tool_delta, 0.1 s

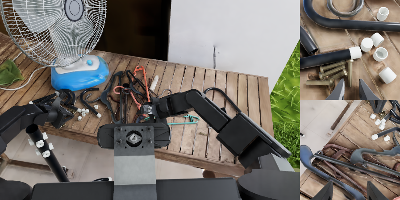R -39 707 547, -81 58 10, -21 -44 87, 38. L -336 789 629, 47 70 54, 76 -1 -65, 16. Camera 802, 0 74 67, 100 0 0

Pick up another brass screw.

R508513501499500496502 L501500502500498501499
